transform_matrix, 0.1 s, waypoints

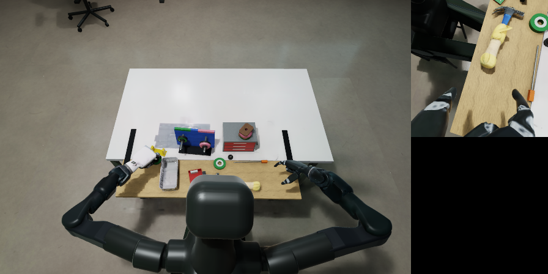R 388 -305 178, -16 47 -87, 95 30 -2, 79, tips 8 76 177, 7 170 187, -5 90 119, -23 94 124, -42 95 121. L 465 309 142, 36 -15 -92, 67 -64 37, 29, tips -14 109 165, -14 164 173, 1 110 113, 22 112 112, 38 116 113. Camera -89 12 1257, 53 4 -85, 4 -100 -1
right matrix: -0.250 0.955 -0.161 0.388 0.832 0.297 0.468 -0.305 0.495 -0.017 -0.869 0.178; gripper: 0.079; thumb: 0.008 0.076 0.177; index: 0.007 0.170 0.187; middle: -0.005 0.090 0.119; ring: -0.023 0.094 0.124; little: -0.042 0.095 0.121
left matrix: 0.646 0.671 0.364 0.465 0.751 -0.644 -0.147 0.309 0.136 0.369 -0.920 0.142; gripper: 0.029; thumb: -0.014 0.109 0.165; index: -0.014 0.164 0.173; middle: 0.001 0.110 0.113; ring: 0.022 0.112 0.112; little: 0.038 0.116 0.113

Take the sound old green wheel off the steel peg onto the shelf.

right matrix: -0.245 0.957 -0.154 0.388 0.836 0.289 0.467 -0.305 0.491 -0.014 -0.871 0.178; gripper: 0.084; thumb: 0.008 0.077 0.177; index: 0.007 0.169 0.187
left matrix: 0.560 0.799 0.221 0.460 0.827 -0.523 -0.205 0.328 -0.049 0.298 -0.953 0.120; gripper: 0.000
